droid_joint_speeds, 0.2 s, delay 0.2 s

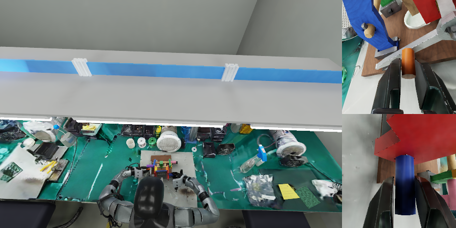R joints -23 -55 32 -3 -12 -23 28, 259 -81 48, 38 76 -52, 73 9 67, 19. L joints -34 59 -44 25 -15 -41 -35, 286 108 39, 36 -83 -42, -84 -9 -54, 14. Camera -48 -66 1090, 64 3 -76, 7 -100 2

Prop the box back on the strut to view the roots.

[-0.04, 0.07, 0.01, 0.15, -0.15, -0.13, -0.14, 0.81, -0.08, -0.10, -0.01, 0.18, -0.06, -0.04, -0.12, 0.86]
